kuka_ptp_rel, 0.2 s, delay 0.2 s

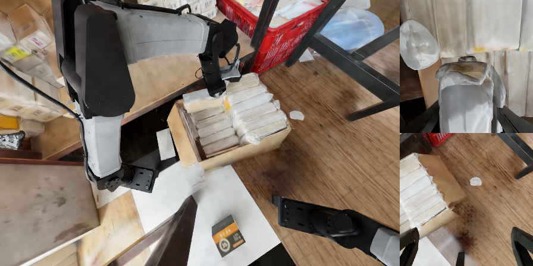R joints -14 76 98 -83 -7 -10, 277 -367 323, 49 1 -87, -3 -100 -2, 98. L joints -32 136 109 -54 4 31, 411 45 22, 9 -15 -98, -90 -44 -2, 47. Camera 85 16 446, 28 14 -95, 19 -98 -9

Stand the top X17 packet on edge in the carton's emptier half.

L: PTP_REL {A1 -0.02, A2 0.89, A3 -0.36, A4 1.35, A5 0.00, A6 -0.01}
L: GRIP(1.1)
